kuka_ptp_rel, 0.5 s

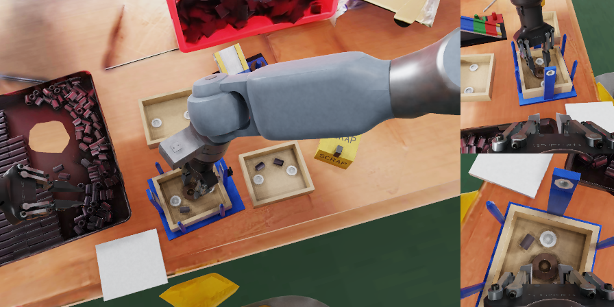R joints 33 81 -90 77 48 -25 -46, 445 102 28, -12 26 -96, 92 39 -1, 34. L joints 111 28 -55 -83 -60 -13 66, 445 292 172, -2 -63 -77, -100 4 -1, 22. Camera 210 80 837, 34 -9 -94, -27 -96 0

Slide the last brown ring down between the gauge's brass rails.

R: PTP_REL {A1 9.76, A2 -7.99, A3 4.51, A4 10.63, A5 2.83, A6 -7.88, A7 2.71}
R: GRIP(0.0)
L: GRIP(23.5)
